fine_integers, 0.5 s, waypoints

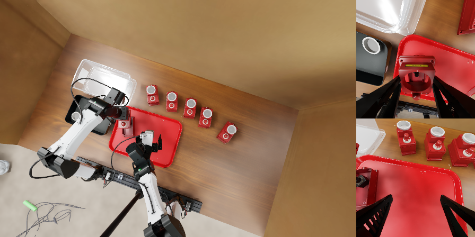R 308 9 94, 69 12 -72, 22 -97 5, 93. L 361 201 117, -1 0 -100, 35 -94 0, 56. Camera 365 -132 944, 10 4 -99, 34 -94 0
30839,920,9449,-28575,-3427,-11645,9251,36117,20083,11699,-30899,-5627,176,5626

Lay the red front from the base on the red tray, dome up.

35458,-6570,11799,-28234,-1782,-12804,9320,34940,16811,13357,-31062,-5415,-218,4536
